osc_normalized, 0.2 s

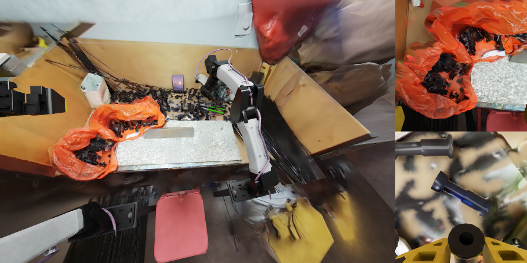R 599 -210 59, 41 7 -91, 65 -72 24, 25. L 274 342 308, 46 0 -89, 1 -100 0, 94. Camera 8 -6 550, 51 -16 -85, -18 -98 8

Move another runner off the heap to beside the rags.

[-0.003, 0.000, -0.050, 0.003, 0.023, 0.007, 1.00, 0.000, 0.000, 0.000, 0.000, 0.000, 0.000, -1.00]
